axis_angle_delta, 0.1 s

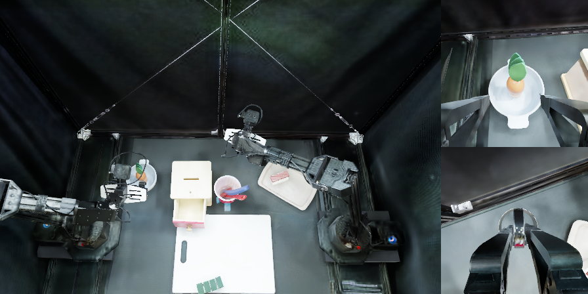R 357 -104 119, 54 -20 -82, -32 -95 2, 12. L 163 318 135, 71 -5 -70, -7 -100 0, 63. Camera -218 20 1235, 43 -2 -90, 1 -100 2

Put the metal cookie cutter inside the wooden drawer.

right position: -3.4 3.3 3.4; rotation: 0.11 -0.07 0.99 5.6; gripper: 0.0
left gripper: 6.3
